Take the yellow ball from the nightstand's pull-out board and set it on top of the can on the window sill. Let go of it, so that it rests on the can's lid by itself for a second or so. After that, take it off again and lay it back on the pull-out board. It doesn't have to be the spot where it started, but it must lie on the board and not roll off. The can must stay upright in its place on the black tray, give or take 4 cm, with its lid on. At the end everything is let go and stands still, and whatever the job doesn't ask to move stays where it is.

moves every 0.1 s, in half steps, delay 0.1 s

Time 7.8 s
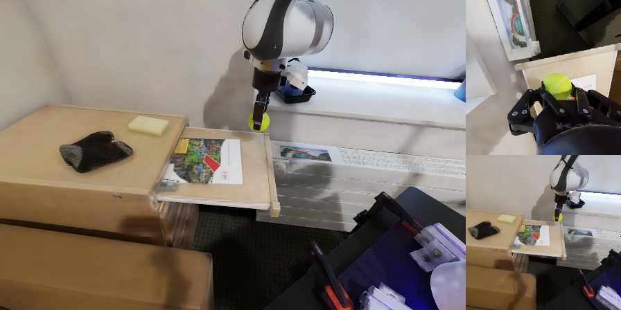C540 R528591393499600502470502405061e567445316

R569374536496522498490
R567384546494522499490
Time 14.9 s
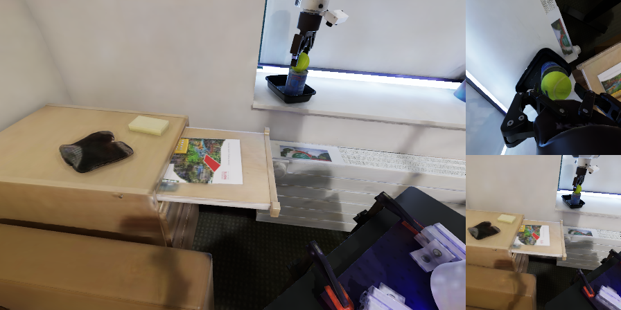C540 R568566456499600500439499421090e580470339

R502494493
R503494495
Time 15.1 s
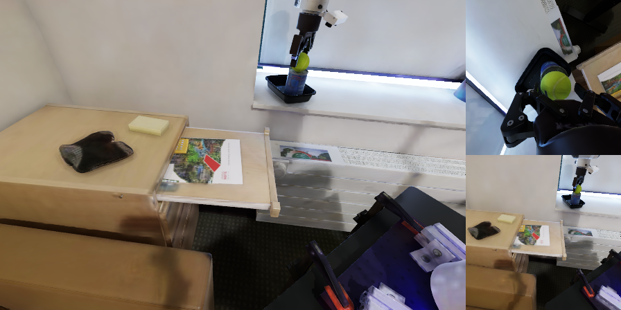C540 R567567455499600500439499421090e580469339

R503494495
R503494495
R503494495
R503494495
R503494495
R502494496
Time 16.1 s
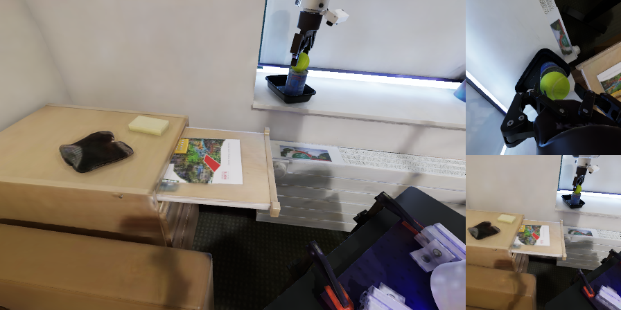C540 R568566455500600500439500421090e580468339

hold
R500500500499498498460
R500500500500498500460
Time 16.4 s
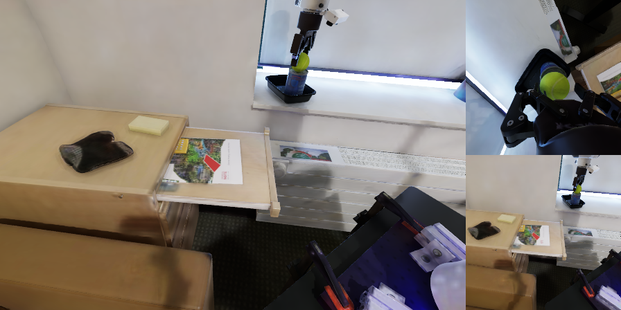C540 R568566455500600500439500421088e580468339

R500500500500500500460
R500498500500500500460
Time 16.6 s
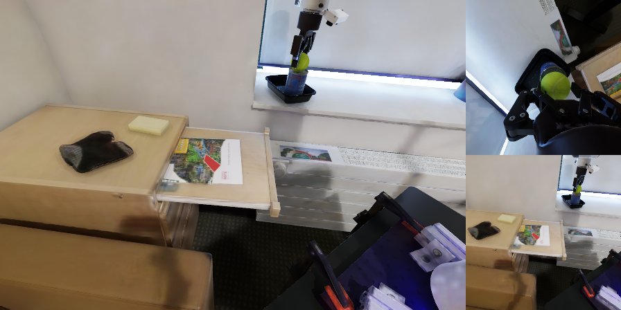C540 R568566455500600500439500421067e580468339

R500498500500500500460
R500500500500500500460
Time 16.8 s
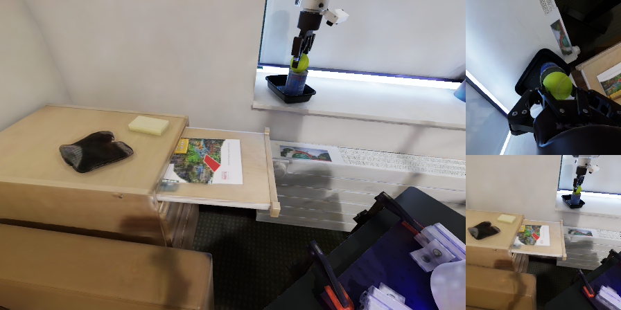C540 R568565455500600500439500421060e580468339

R498470491499496498460
R496440483499490498460
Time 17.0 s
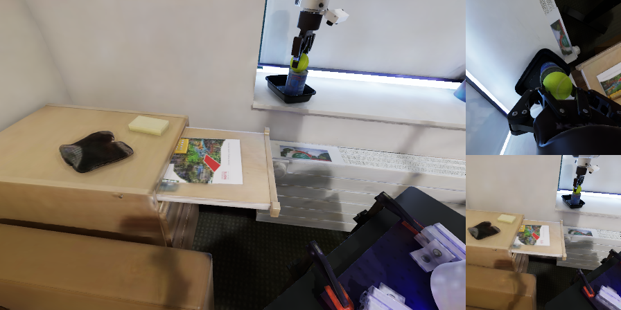C540 R568565455500600500440500420060e580468338

R483422452499486498490
R476412418499484498490
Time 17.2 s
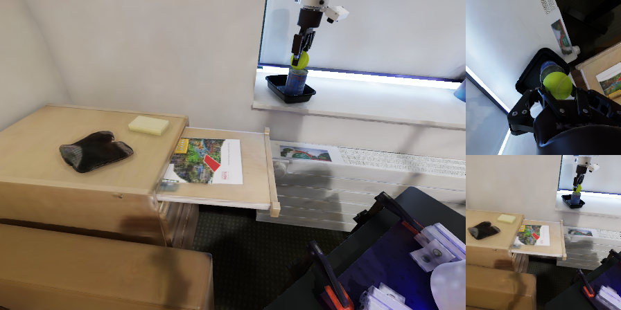C540 R566561455499600501442501419060e580465337

R470432395496486498490
R466454385497486497490
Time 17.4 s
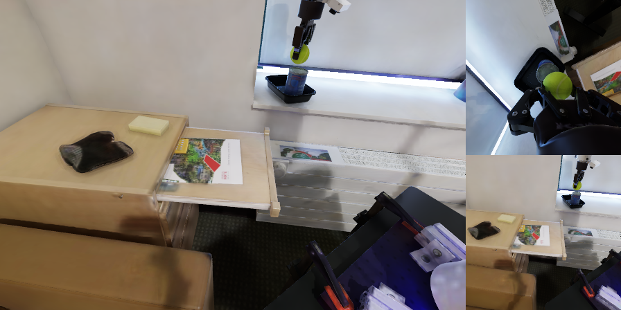C540 R564555449498600501445500417060e579459332

R471476394499488496490
R471496397499488496490
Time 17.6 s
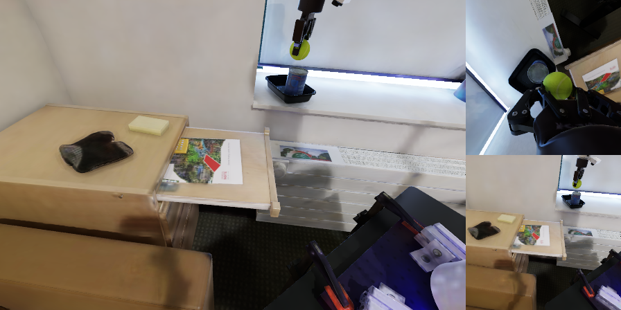C540 R561552443498600500446499416060e579454328

R471508399499488496490
R470510408500488497490
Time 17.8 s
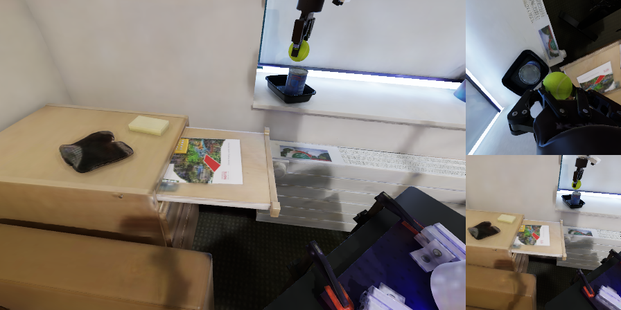C540 R558553434499600499449498414060e578448323

R465514412502486496490
R462516414503486497490
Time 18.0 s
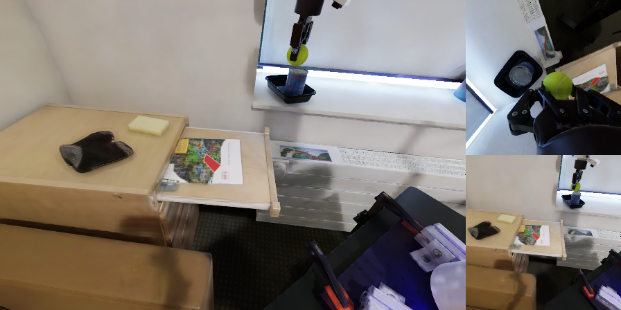C540 R556554429499600499451498413060e578445320

R463516419503486497490
R460520421503488497490
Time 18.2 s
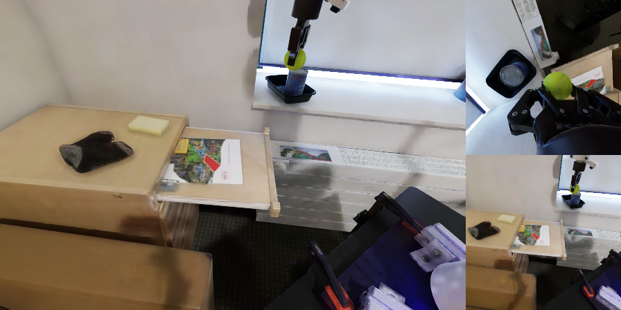C540 R553556423499600499453498412060e578442316

R460522424503488497490
R461522431503488497490
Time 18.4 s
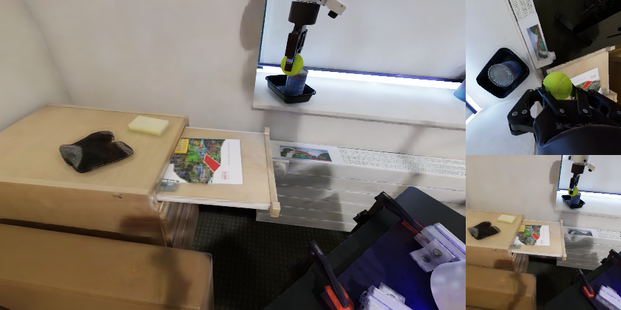C540 R549559416498600498457498410060e578440313

R459528432502488496490
R457532436505488496490
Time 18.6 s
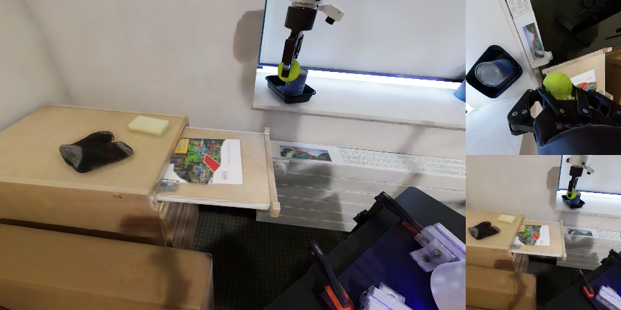C540 R546561411498600498459498409060e577439311

R457532442505490496490
R457538445505490496490
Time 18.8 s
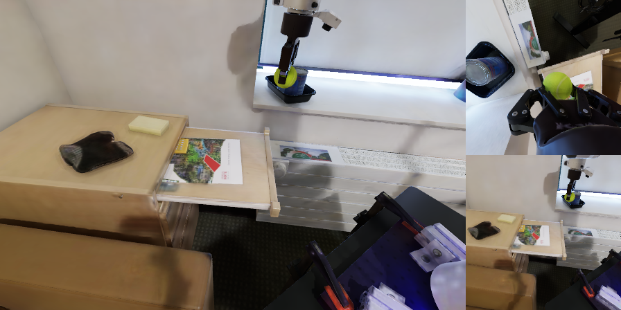C540 R542565405499600498463498407060e576438309

R455542446503492497490
R456540453503492497490
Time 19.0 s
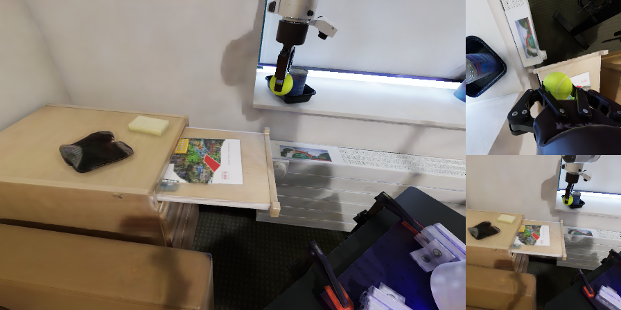C540 R539569400499600498466498406060e575437308

R456546456503492497490
R454552460505492496490
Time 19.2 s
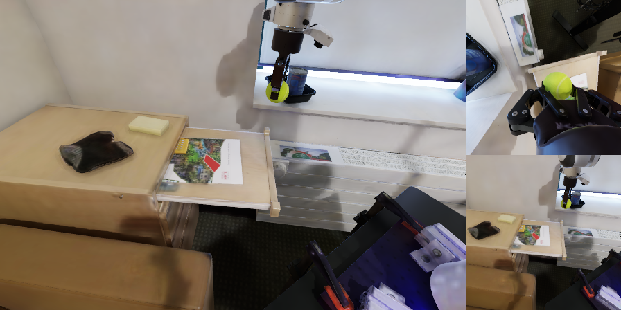C540 R536573395499600498468498405060e574437308

R455556467505494496490
R454566473503494497490
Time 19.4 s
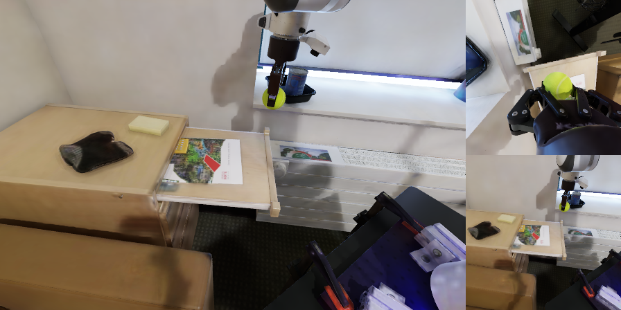C540 R534576391499600499471499404060e573438308

R451576478503492497490
R454578486503492497490
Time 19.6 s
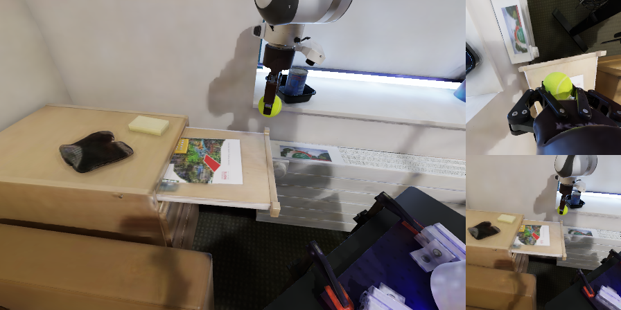C540 R531581388499600499473499404060e571439309

R457586492503492497490
R458590493502492499490
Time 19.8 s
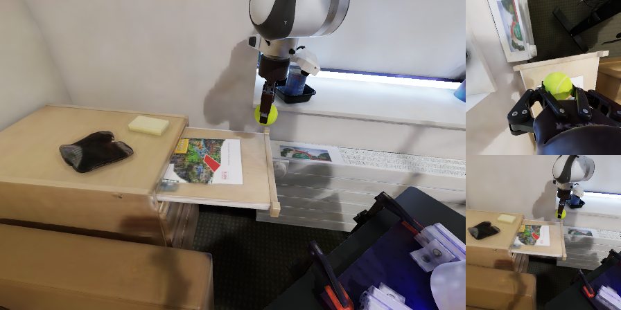C540 R529587385500600499476499403060e569441311

R460588499502494499490
R464594504
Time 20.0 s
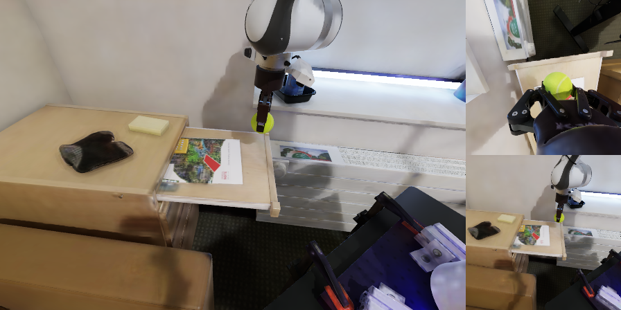C540 R527593383500600499478499402060e567444313

R466598510
R467582514
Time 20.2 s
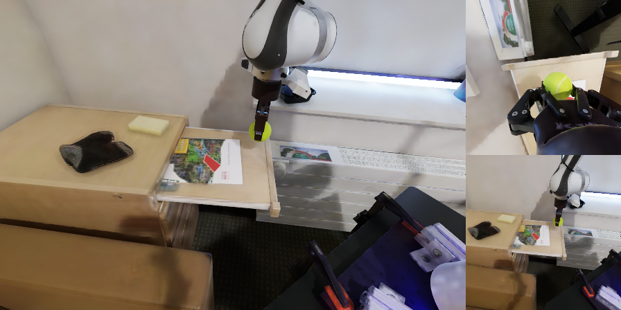C540 R527600382500600499479499402060e565447316

R468580521
R468578524
